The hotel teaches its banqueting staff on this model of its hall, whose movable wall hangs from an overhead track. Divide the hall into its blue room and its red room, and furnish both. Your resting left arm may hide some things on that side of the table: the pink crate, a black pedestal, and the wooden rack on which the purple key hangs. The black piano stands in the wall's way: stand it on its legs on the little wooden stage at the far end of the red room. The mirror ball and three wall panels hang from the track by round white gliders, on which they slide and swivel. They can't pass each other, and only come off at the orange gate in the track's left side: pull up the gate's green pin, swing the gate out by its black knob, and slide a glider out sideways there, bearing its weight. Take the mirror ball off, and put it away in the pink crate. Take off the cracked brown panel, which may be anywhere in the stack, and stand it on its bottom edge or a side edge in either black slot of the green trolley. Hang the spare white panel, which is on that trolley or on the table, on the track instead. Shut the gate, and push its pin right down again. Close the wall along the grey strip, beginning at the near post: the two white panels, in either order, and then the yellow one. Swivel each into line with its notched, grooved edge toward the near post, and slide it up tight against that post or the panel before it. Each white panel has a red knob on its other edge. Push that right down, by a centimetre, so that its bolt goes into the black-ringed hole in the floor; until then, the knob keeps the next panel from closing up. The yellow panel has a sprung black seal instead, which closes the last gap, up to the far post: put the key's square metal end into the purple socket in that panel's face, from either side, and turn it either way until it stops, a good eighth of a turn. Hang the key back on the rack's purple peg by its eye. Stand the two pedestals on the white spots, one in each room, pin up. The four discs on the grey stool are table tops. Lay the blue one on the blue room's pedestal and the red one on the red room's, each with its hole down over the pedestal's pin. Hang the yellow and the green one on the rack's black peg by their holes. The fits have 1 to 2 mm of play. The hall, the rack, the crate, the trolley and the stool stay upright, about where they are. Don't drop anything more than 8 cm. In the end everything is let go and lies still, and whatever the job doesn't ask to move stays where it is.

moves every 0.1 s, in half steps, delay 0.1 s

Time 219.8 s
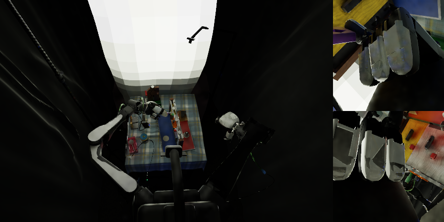C559 R584760378454589492536511407085 L496756401599506485504581558027

L441508499511510526490
L444512506512512534490
L451512507511514537490
L455510506509514537490
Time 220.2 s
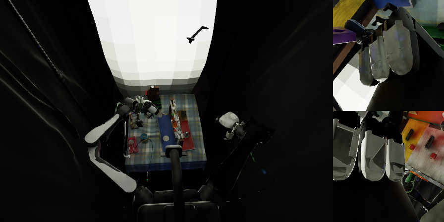C559 R584760378454589492536511407085 L487758402595523480494577563027

L458512504509516537490
L460510504509516537490
L462512503509516537490
L464512502509516537490
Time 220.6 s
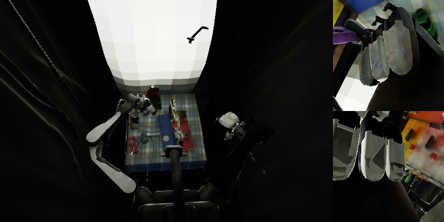C559 R584760378454589492536511407085 L481760403585546474483570570027

L464512502509516537490
L462512503509516537490
L460510504507516538490
L460510504508516540490
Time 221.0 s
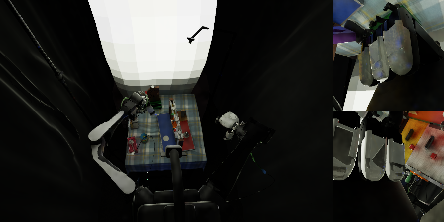C559 R584760378454589492536511407085 L474763406569567471474559576027

L460512502508516540490
L459514500508516540490
L461514499507514538490
L460514502508514540490
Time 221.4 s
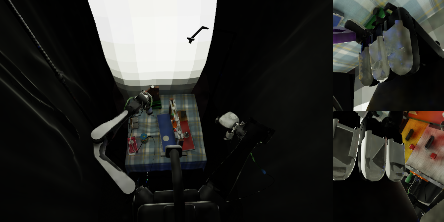C559 R584760378454589492536511407085 L468764408548583472469546583027

L459514500506516541490
L459512500506516541490
L460512502506514541490
L458512503508514540490
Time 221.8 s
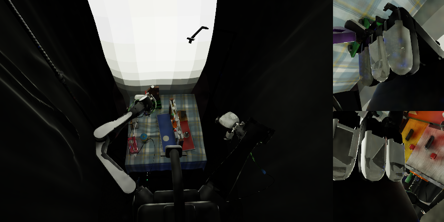C559 R584760378454589492536511407085 L462767409523594475467532589027

L458512503508514540490
L457512501505514539490
L468508496503508527490
L471506497502506525490
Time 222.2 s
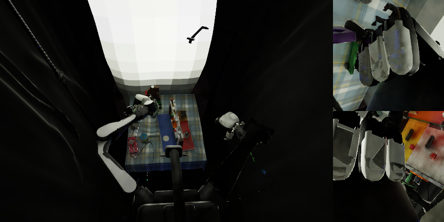C559 R584760378454589492536511407085 L457769411500598479469520593027

L466502501504508526490
L468502501504508524490
L468502496501504517490
L469500493500502511490
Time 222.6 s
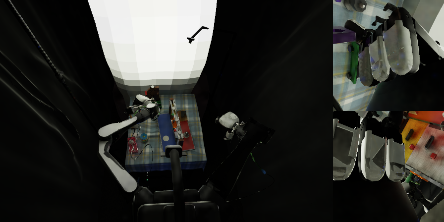C559 R584760378454589492536511407085 L454770412488598483472513595027

L465496495499500509490
L464494496499500509490
L462494498501498508490
L471494497501498508490
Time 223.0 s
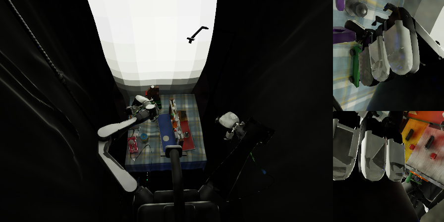C559 R584760378454589492536511407085 L452771411485597483472513595027

L477494497499498509490
L481494497499500507490
L482494499500500506490
L480492500500498506490
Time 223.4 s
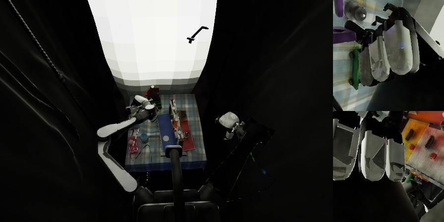C559 R584760378454589492536511407085 L451771411484597483472512595027

L484496498
L488496498
L494498500
hold
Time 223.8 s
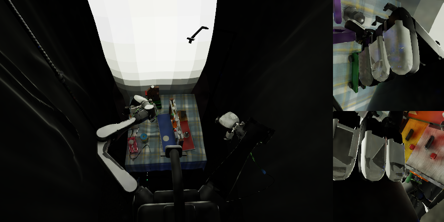C559 R584760378454589492536511407085 L449770411483597483471512595027

hold
hold
L494498500498500501490
L487498499497498503490
L484500498
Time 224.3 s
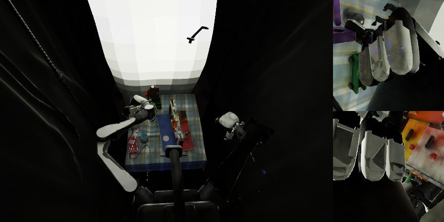C559 R584760378454589492536511407085 L448770411481597482472512595027

L483502496
L481502497
L481502497
L483502496
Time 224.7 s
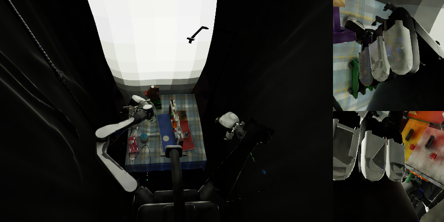C559 R584760378454589492536511407085 L445770410481596481470512595027

L486504497
L486508497
L488506498
L493504499500502500525
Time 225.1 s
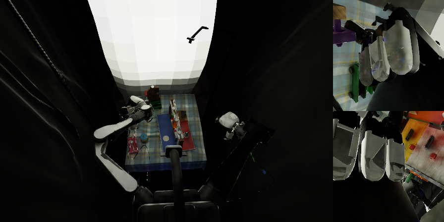C559 R584760378454589492536511407085 L442771410481596481470513595027

L497502499500502500525
L501502497499500498519
L502502499499500498511
L500500500500500500507
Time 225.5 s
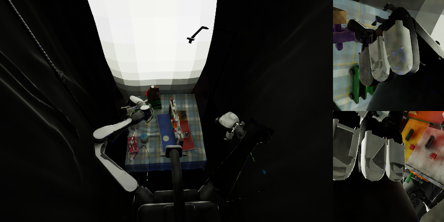C559 R584760378454589492536511407085 L442771410480596481471512595039

L500500500500500500506
L500500500500500500505
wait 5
L506480504
L510458509501500497500
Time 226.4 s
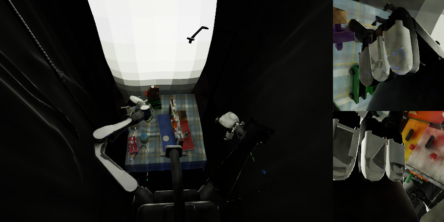C559 R584760378454589492536511407085 L442771410480596481471513595042

L521454515
L527460517507500497500
L527498517509498496500
L528526516511500495500
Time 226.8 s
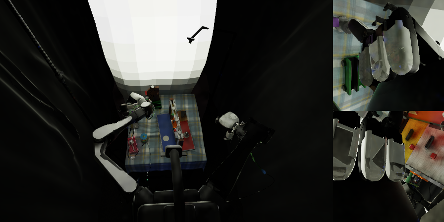C559 R584760378454589492536511407085 L445764412482597484471510595042

L523538514507502497500
L516536506504502498500
L511526506504500500500
L504518509506500500500
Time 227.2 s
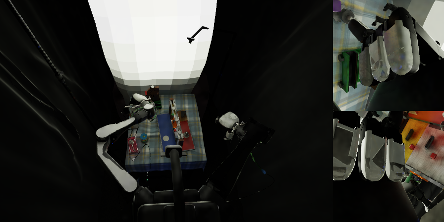C559 R584760378454589492536511407085 L449770414485598489471506595042

L498516510
L493512509504500500500
L492510512506498500500
L494512511
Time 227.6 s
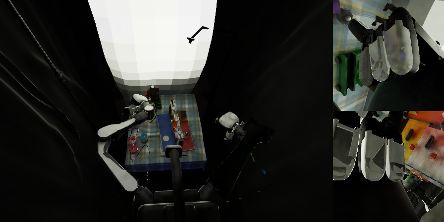C559 R584760378454589492536511407085 L449772416485599493471502596042

L494512511504500500500
L495508509
L498504501
L500502500
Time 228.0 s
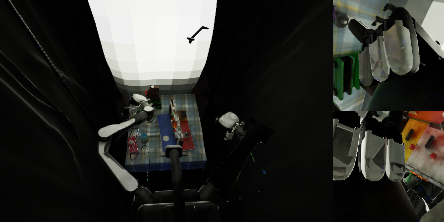C559 R584760378454589492536511407085 L447773418485599496470500596042

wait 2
L498508505502500490500
L494512511506500482500
L488518518507500475500
L480520519509498470500
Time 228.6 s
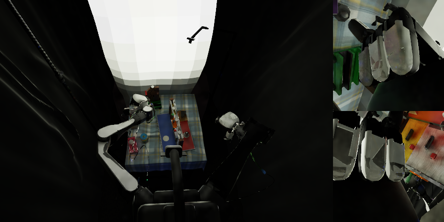C559 R584760378454589492536511407085 L449776420497600499471500596042

L476522521511498469500
L474522522509500470500
L476522516507500475500
L479520513506500482500
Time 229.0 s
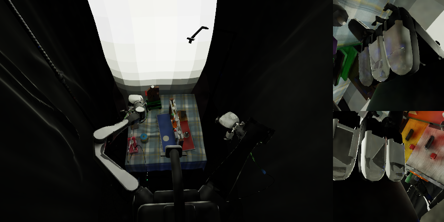C559 R584760378454589492536511407085 L448780423518598505471500596042

L484518509504498488500
L490514506501500493500
L494512502
L499512503
